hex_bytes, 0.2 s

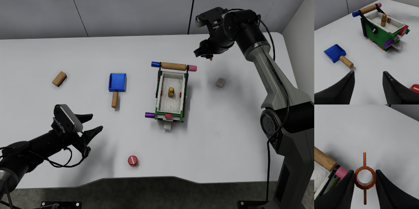R 155 678 484, -22 92 32, 88 4 48, 30. L -192 703 246, 64 53 56, 66 0 -75, 43. Camera 853, -1 92 40, 100 1 0

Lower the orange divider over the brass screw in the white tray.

8026EA79D8E082F67BFFF80E7FD7FB8058097FC91F
